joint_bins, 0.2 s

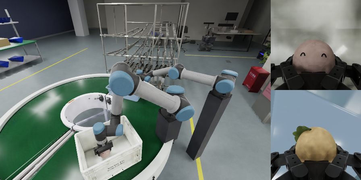R joints -154 2 26 -126 -85 144, 746 239 42, 9 14 -99, -89 46 -2, 71. L joints -111 -31 111 -170 -90 246, 65 841 50, 0 -1 -100, -5 100 -1, 74. Camera -535 871 991, 75 -37 -55, -44 -90 0

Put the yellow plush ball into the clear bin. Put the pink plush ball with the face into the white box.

128 122 138 123 129 128 255 128 126 129 129 128 128 255
